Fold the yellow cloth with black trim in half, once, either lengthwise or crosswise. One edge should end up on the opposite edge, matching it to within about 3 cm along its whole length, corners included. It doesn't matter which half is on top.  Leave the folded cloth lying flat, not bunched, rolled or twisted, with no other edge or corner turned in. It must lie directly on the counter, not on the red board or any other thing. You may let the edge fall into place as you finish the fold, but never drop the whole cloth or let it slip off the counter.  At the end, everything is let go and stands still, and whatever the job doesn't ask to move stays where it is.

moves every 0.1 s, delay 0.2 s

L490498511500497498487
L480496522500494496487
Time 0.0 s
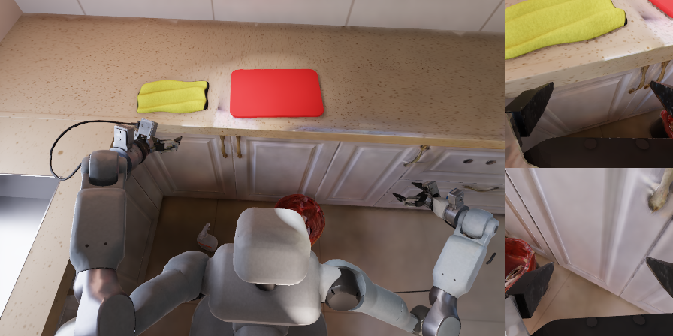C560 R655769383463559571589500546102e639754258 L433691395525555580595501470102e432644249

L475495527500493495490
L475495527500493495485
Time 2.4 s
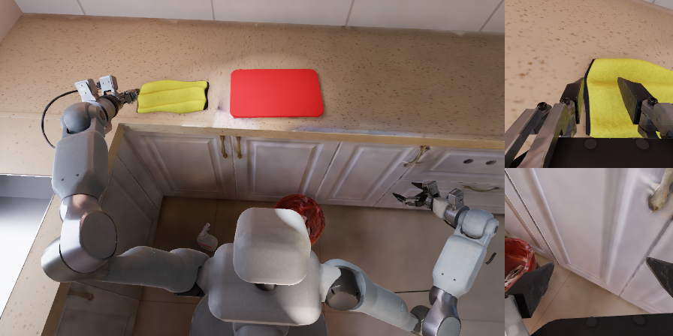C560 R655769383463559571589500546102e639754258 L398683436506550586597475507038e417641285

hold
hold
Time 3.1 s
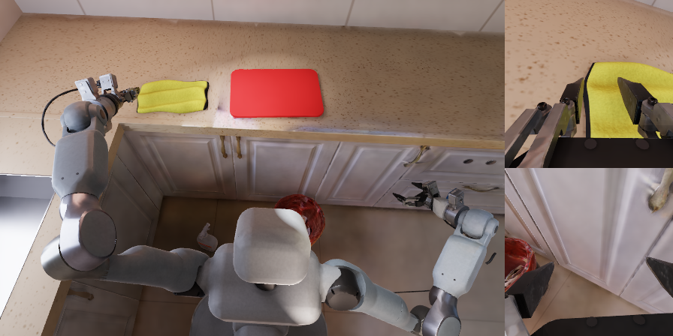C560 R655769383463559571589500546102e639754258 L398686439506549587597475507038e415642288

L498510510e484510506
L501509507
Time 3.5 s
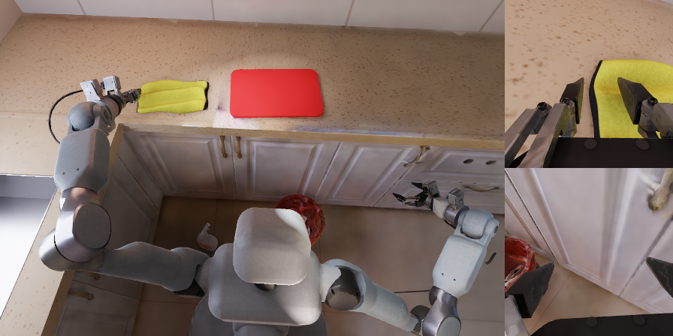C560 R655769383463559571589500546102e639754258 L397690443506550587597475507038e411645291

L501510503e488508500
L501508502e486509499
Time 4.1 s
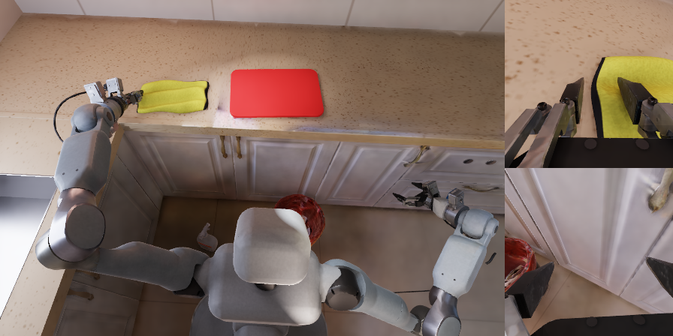C560 R655769383463559571589500546102e639754258 L397694444506549587597475507038e407648292

L501502500500500500462e494504499
L502501500500500500473
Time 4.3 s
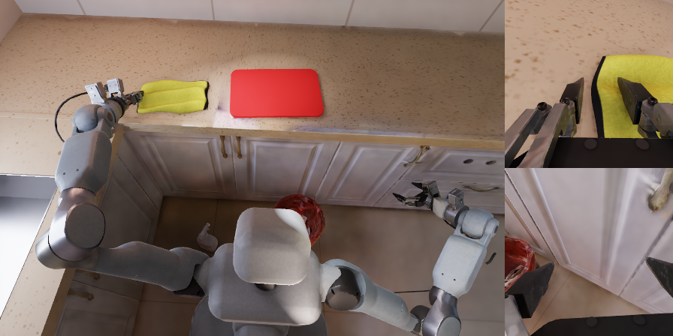C560 R655769383463559571589500546102e639754258 L397695445506549587597476507027e406648292

L501501500499500500490
L501501500499500500490
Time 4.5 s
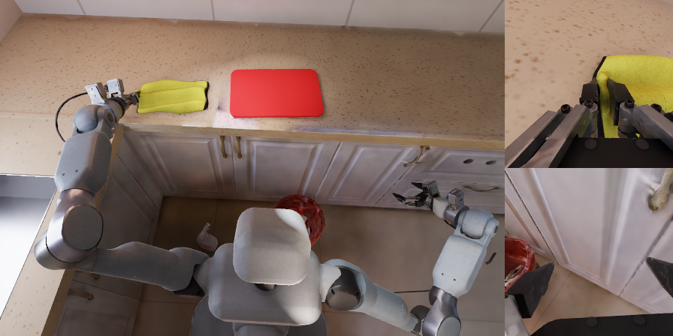C560 R655769383463559571589500546102e639754258 L397695445506549587597476507011e405649292

L501500500500500500490
hold
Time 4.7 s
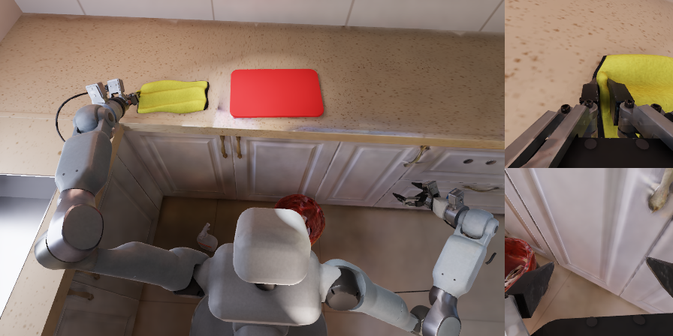C560 R655769383463559571589500546102e639754258 L397695445506550586597476508011e405649292

hold
hold
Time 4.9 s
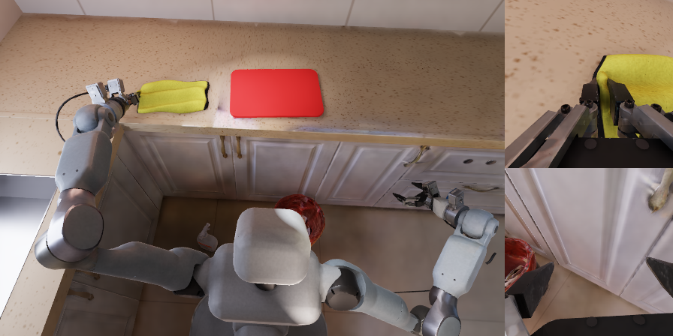C560 R655769383463559571589500546102e639754258 L397695445506550587597476507011e405649292

hold
L500490501500501508490
L501479501500501516490
L505471502500501519490
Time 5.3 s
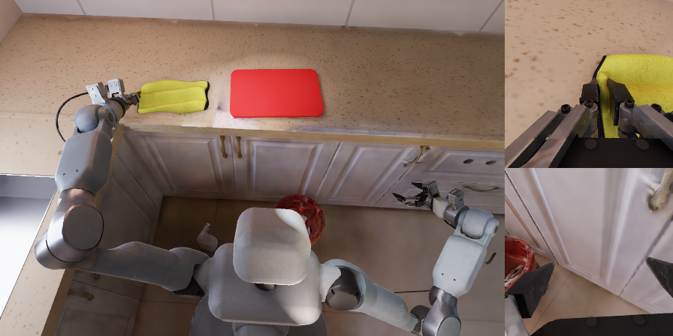C560 R655769383463559571589500546102e639754258 L397695445505550586597478507011e406648292

L506472503500501519490
L508474503500501519490
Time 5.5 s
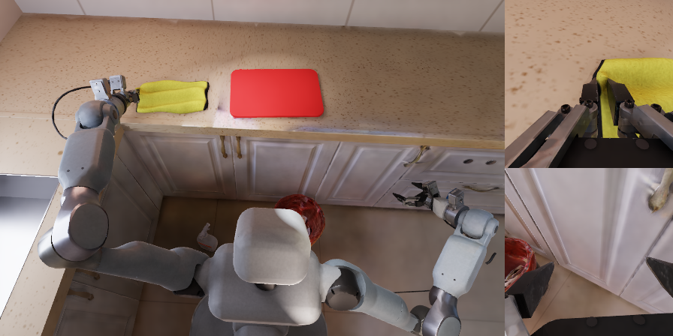C560 R655769383463559571589500546102e639754258 L398689445498550587600493506011e411644292

L510475502500501519490
L513476502500501520490e538482503
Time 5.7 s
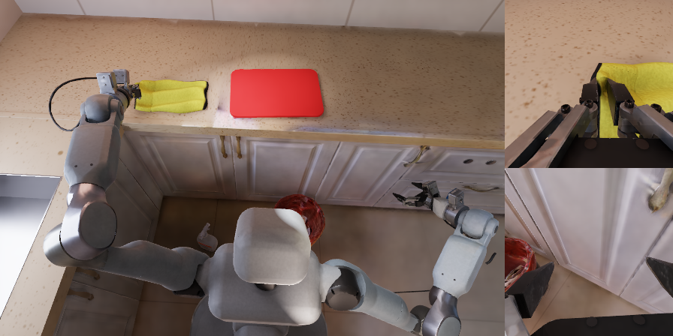C560 R655769383463559571589500546102e639754258 L399685445493550587600503506011e415642292

L515478502499501520490e540483503
L516481502499501520490
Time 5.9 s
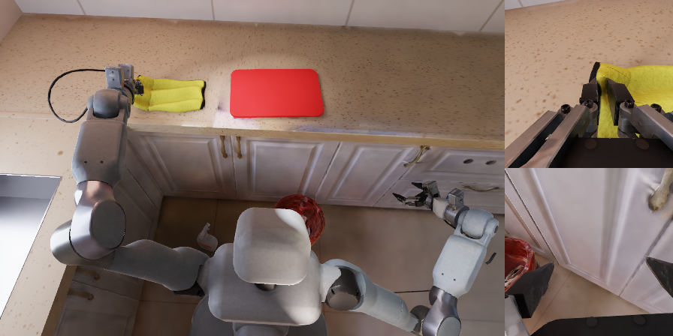C560 R655769383463559571589500546102e639754258 L402678446485547587598521505011e424638292

L517482502500501519490
L522484502500501519490
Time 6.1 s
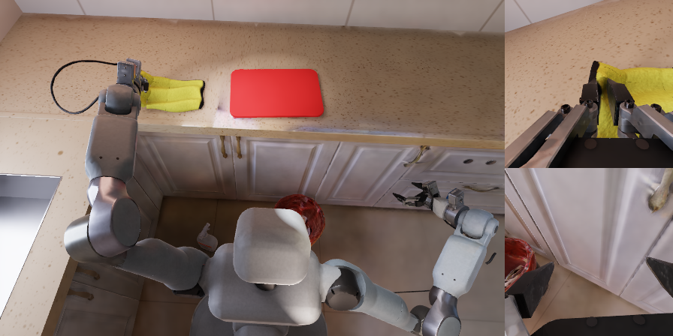C560 R655769383463559571589500546102e639754258 L404675446481546587595531505011e430636292

L524486501500501519490
L526488501500501519490e516496499
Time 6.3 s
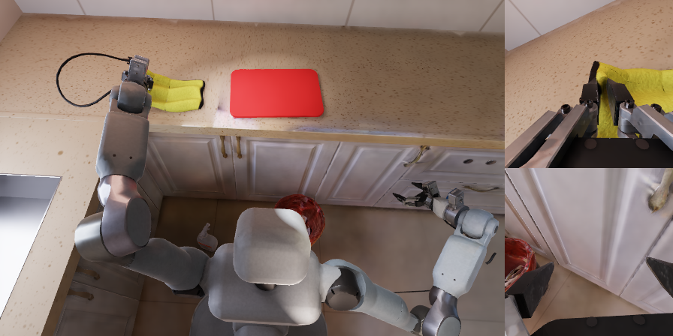C560 R655769383463559571589500546102e639754258 L408671446475542587590544505011e436634292

L526490501500501519490e510498499
L530492502500502519490
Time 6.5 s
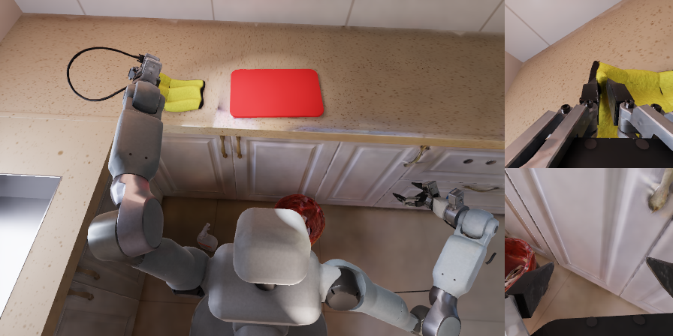C560 R655769383463559571589500546102e639754258 L412668446469538587583556505011e441633292

L530494501500502519490
L529498501499501519490e510499503
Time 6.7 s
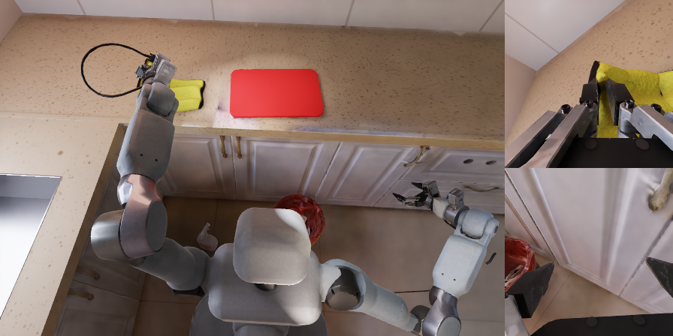C560 R655769383463559571589500546102e639754258 L419665447464531588572569505011e445632292

L528501500499501519490e502500505
L532505501500502518490
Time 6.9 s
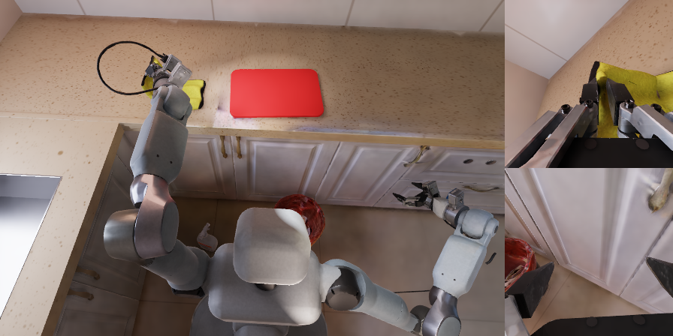C560 R655769383463559571589500546102e639754258 L424664446460526588561579505011e448631292

L531507501500502519490
L529510501499502520490e508500511
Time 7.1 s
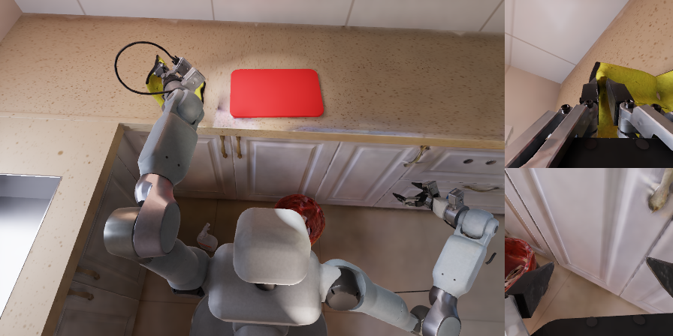C560 R655769383463559571589500546102e639754258 L428664446458521588553585505011e449631293

L527511500500501520490e500501513
L528515500500501518490
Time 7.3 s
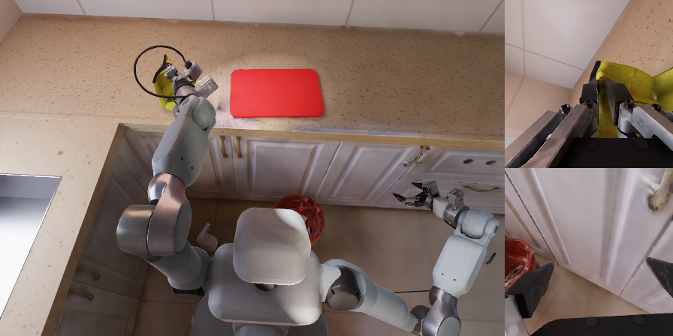C560 R655769383463559571589500546102e639754258 L435665446456513589537593505011e453631295

L528517500499502519490
L516512500499501511490e497502512
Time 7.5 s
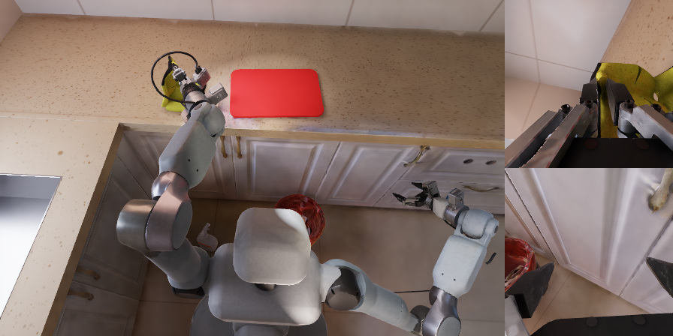C560 R655769383463559571589500546102e639754258 L439667446455508589528596506011e454631296

L511512500500501510490e489502514
L512511500501501511490
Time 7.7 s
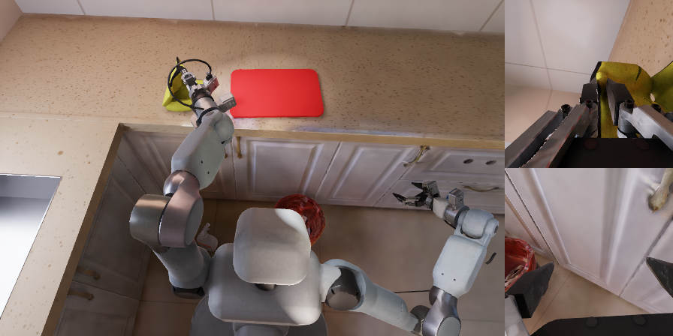C560 R655769383463559571589500546102e639754258 L443669446455502589516599505011e457631299

L516516500499501511490
L509510500499500507490e498502510
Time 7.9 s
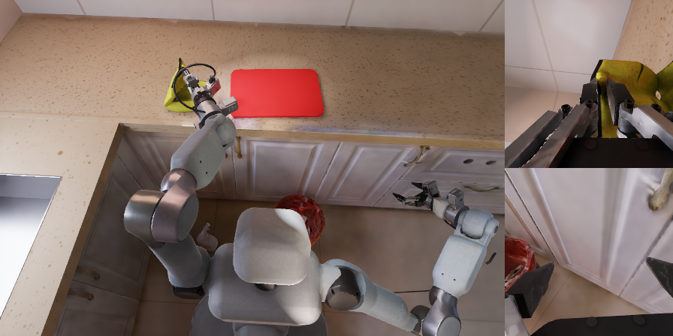C560 R655769383463559571589500546102e639754258 L445670446455498589509599507011e456632301

L505507500499500506490e492502510
L505508500500501505490
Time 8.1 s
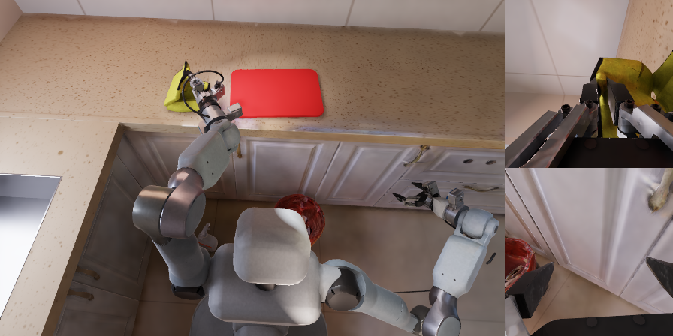C560 R655769383463559571589500546102e639754258 L448673446456494589501600506011e457632304

L507508500500501506490
L506508500500501506490
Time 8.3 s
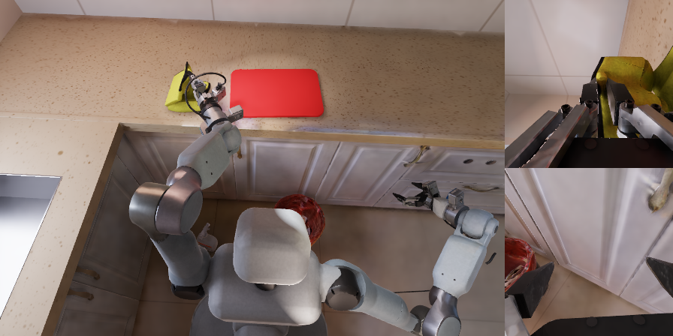C560 R655769383463559571589500546102e639754258 L449674446456493590497600507011e457633306

L505507500500500506490
L504508500500500506490e499502510
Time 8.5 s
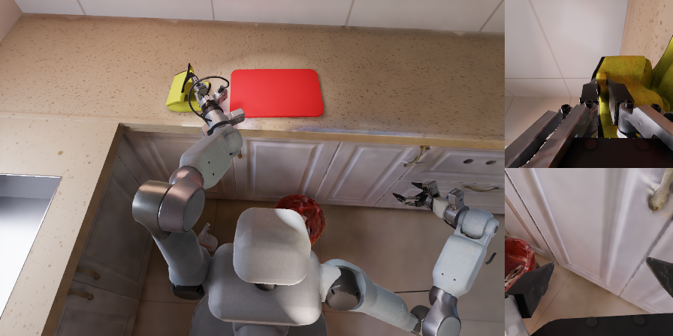C560 R655769383463559571589500546102e639754258 L450675446457491590494600507011e458633306

L503506500500500505490e496502509
L502506501
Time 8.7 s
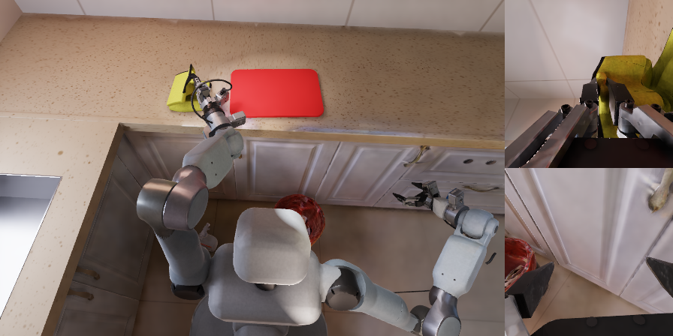C560 R655769383463559571589500546102e639754258 L451676446458489590490599508011e459633308

L500504501
L499503500
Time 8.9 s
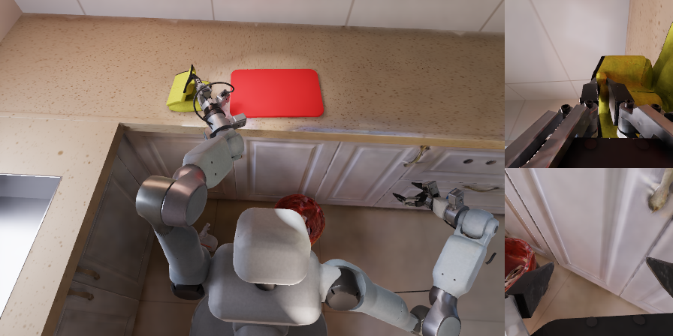C560 R655769383463559571589500546102e639754258 L452677446458487590487599508011e458633309

L499502500
L499502500
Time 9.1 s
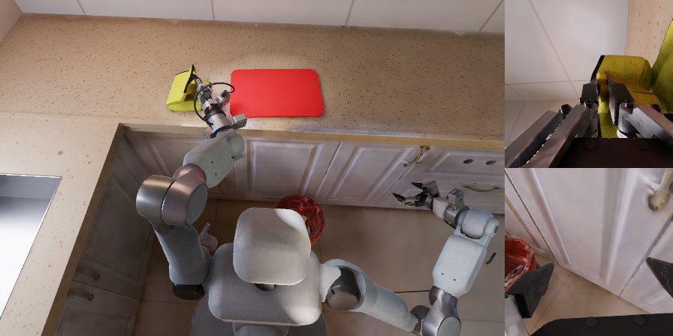C560 R655769383463559571589500546102e639754258 L452677446458487590487599508011e458633310

hold
hold
